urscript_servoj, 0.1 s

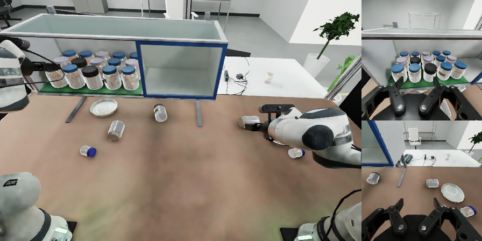R joints 20 -31 7 -164 -86 163 104, 405 -329 260, 75 -1 -66, 3 -100 4, 88. L joints 24 -32 -17 -147 -92 161 90, 546 607 444, 89 -11 -45, -11 -99 3, 87. Camera -144 34 822, 71 -1 -71, 2 -100 3
servoj([0.3491, -0.5376, 0.1302, -2.8704, -1.5060, 2.8460, 1.8144]) # right
rq_move(0) # right
servoj([0.4192, -0.5615, -0.2891, -2.5634, -1.6034, 2.8046, 1.5626]) # left
rq_move(1) # left

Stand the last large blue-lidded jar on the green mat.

servoj([0.4127, -0.5738, -0.2896, -2.5882, -1.6322, 2.8045, 1.6210]) # left
rq_move(0) # left
